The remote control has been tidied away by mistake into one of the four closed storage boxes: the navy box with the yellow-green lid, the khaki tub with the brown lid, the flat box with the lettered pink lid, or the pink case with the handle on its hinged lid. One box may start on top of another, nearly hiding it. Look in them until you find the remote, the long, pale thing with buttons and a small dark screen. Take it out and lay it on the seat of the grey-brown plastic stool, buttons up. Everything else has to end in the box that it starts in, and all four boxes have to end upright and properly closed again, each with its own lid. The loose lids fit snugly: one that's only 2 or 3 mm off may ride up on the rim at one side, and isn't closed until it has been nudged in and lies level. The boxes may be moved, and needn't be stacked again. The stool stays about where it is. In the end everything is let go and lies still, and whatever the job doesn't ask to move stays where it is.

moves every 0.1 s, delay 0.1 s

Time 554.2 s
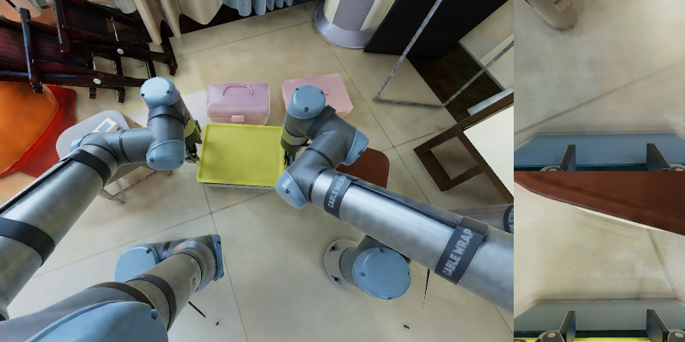C572 R526670319501600500494500400063 L446670324499600500507500600064

R498503500 L502504499
R498503500 L502504499
R498503501 L502504499
R498503501 L502504500
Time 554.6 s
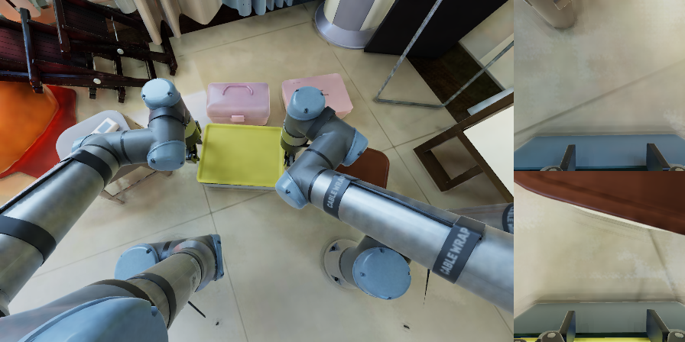C572 R526671319500600500494500400063 L446671324499600500507500600064

R498503501 L502505500
R498503501 L502505500
R498503501 L502505500
R498503500 L502504499
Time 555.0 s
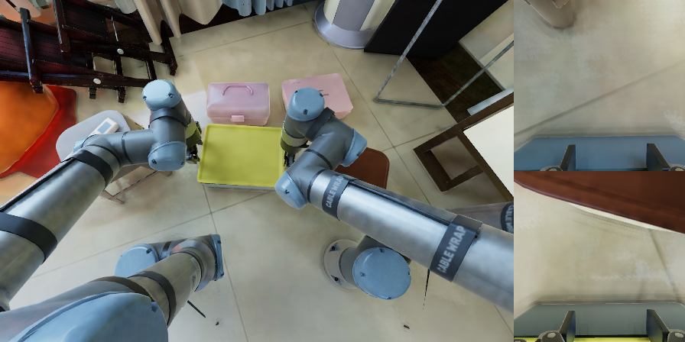C572 R526672319501600500494500400063 L446672324499600500507500600064

R498503500 L502504499
R498503500 L502504499
R498502500 L502503499
R498502501 L502502500
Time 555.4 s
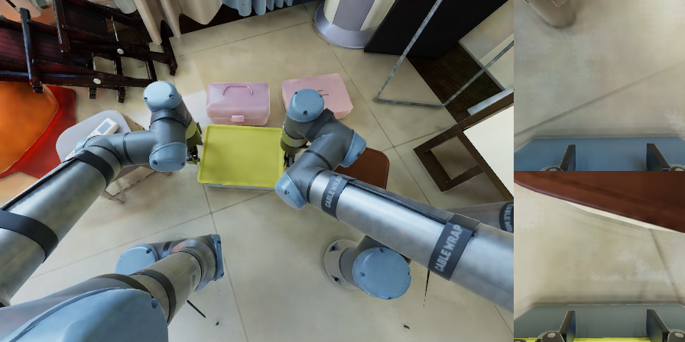C572 R526673319500600500494500400063 L446673324499600500507500600064

R498501501 L502502500
R498500501 L502501500
R498500501 L502501500
R498499500 L502501499
R498499500 L502500499
R498499500 L502500499
R498499500 L502500499
R498499500 L502500499
R498499500 L502500499
R498499501 L502500500
R498499501 L502500500
R499499500 L501500500
R500499500
R502499500 L498500500
R503498500 L497499500
R504492500 L496493500
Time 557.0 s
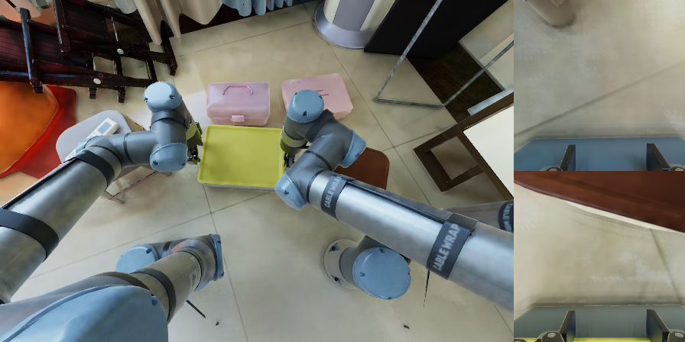C572 R526673319500600500494500400063 L446673324500600500507500600064

R504487500 L495487500
R504482500 L496482500
R502478500 L497477501
R501475501 L498476501
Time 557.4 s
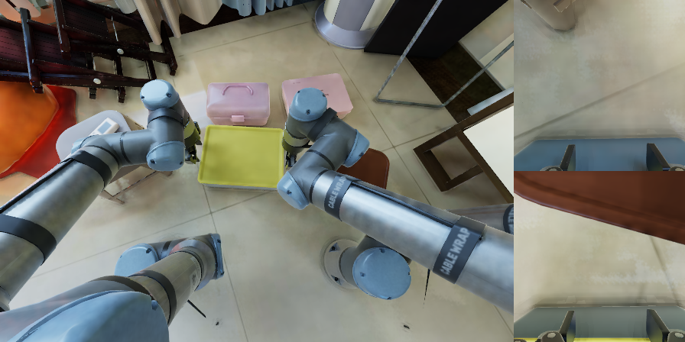C572 R528671318500600500494500400063 L445670323500600500507500600064

R501474500 L499474501
R500474501 L499474501
R500477500 L499477501
R500477501 L500477501
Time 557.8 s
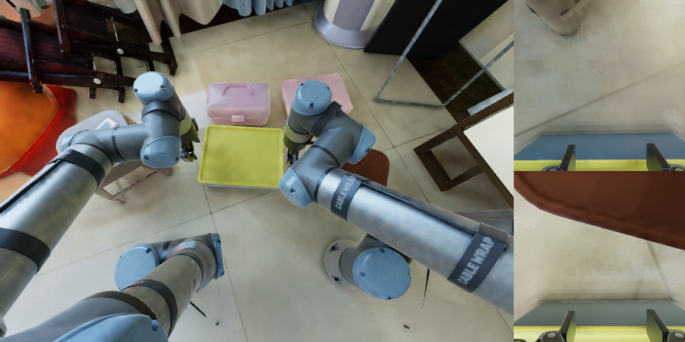C572 R528665318500600500494500400063 L444665324500600500507500600064

R500477501 L500477501
R499475501 L500476501
R499474500 L500475501
R499477500 L500478501
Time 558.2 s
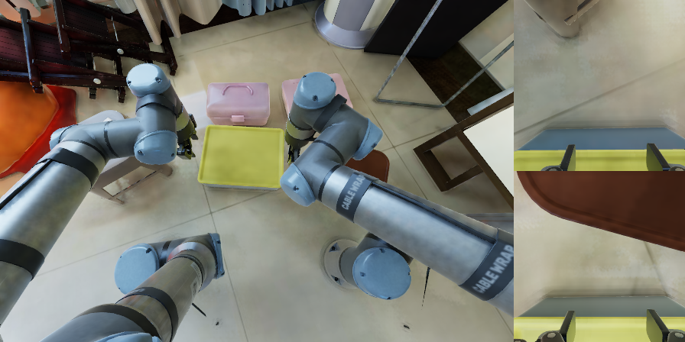C572 R528660319500600500494500400063 L444659324500600500507500600064

R499477500 L500477501
R499477500 L500477501
R499476500 L500475501
R499475500 L500474501
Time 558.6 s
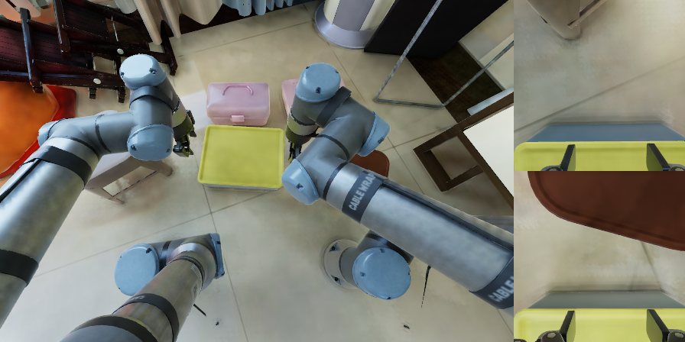C572 R528654318500600500494500400063 L444654324500600500507500600064

R499477500 L500477501
R499477500 L500477500
R499476500 L500477500
R499480500 L500481500
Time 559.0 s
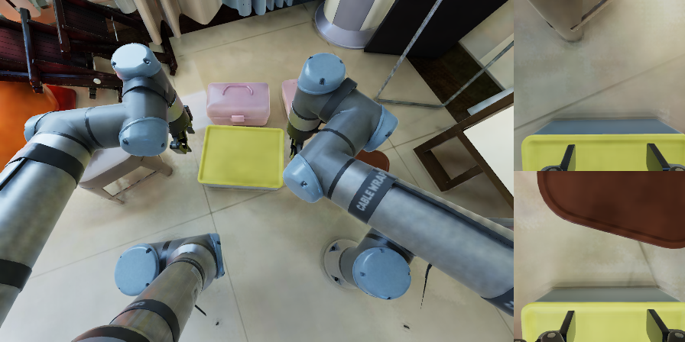C572 R528649318500600500494500400063 L444649324500600500507500600064

R499485500 L500486501
R499490500 L500491501
R499494500 L500494501
R499496500 L500496501
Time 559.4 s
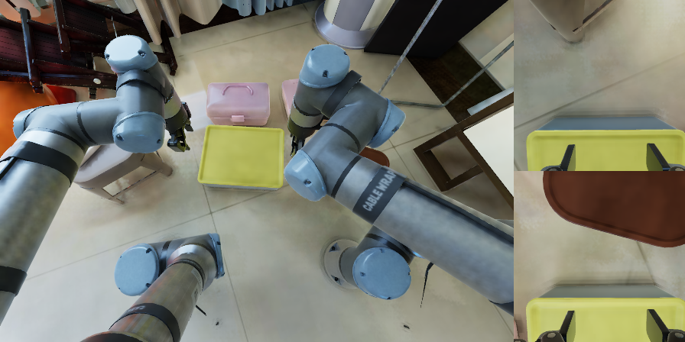C572 R528646318500600500494500400063 L444646324500600500507500600064

R499498501 L500497500
hold
hold
hold
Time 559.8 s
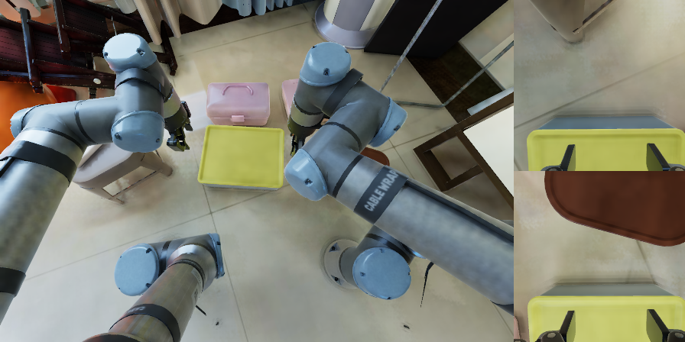C572 R528645319500600500494500400063 L444645324500600500507500600064

hold
hold
hold
hold
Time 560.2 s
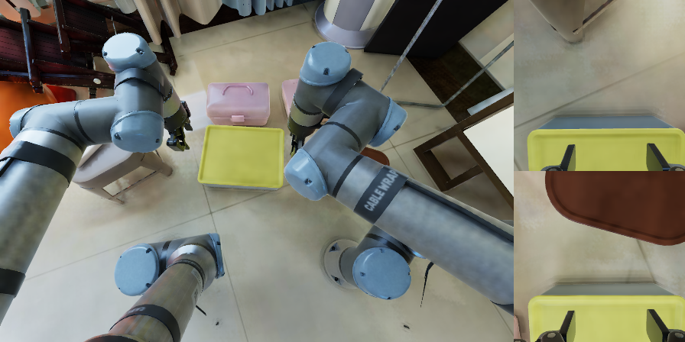C572 R528645319500600500494500400063 L444645324500600500507500600064

hold
hold
hold
hold
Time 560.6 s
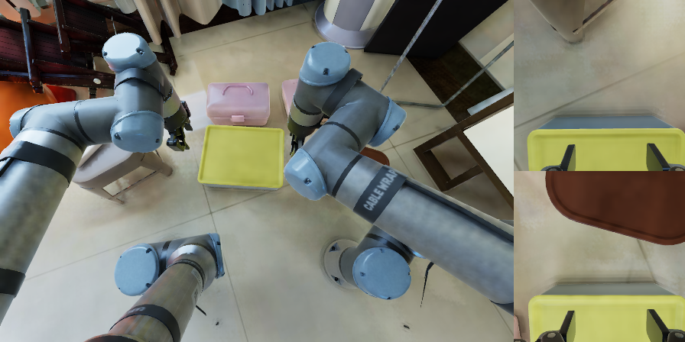C572 R528645319500600500494500400063 L444645324500600500507500600064

hold
hold
hold
hold
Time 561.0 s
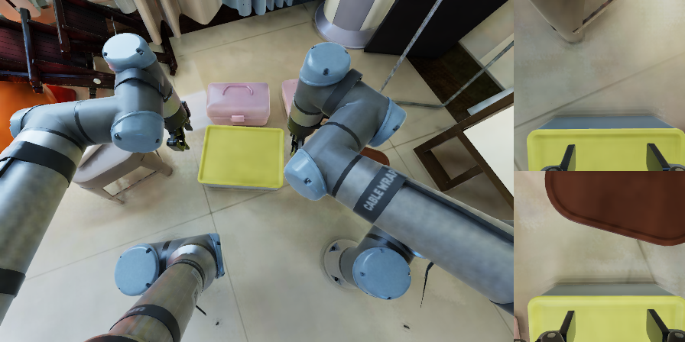C572 R528645319500600500494500400063 L444645324500600500507500600064

done
